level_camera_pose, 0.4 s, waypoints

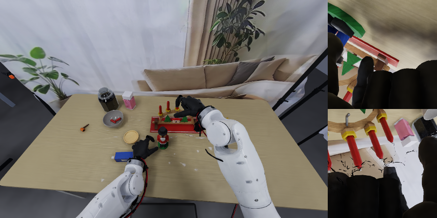R 60 443 392, -85 51 17, -17 6 -98, 42, tips 3 -121 207, 15 -167 199, -4 -128 129, 4 -129 100, 23 -132 101. L -63 671 335, 83 42 38, -42 0 91, 33, tips -18 139 197, -5 174 189, -21 138 96, -6 135 87, 11 128 81. Camera 708, -1 74 68, 100 1 0
R515611348415551517483506402042t500500500i500500500m500500500r500500500l500500500 L484668334583542538458500591033t500500500i500500500m500500500r500500500l500500500

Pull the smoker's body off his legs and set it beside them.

R508618342423564505496503400046t500499500 L484668334583542538458501591031t500499500
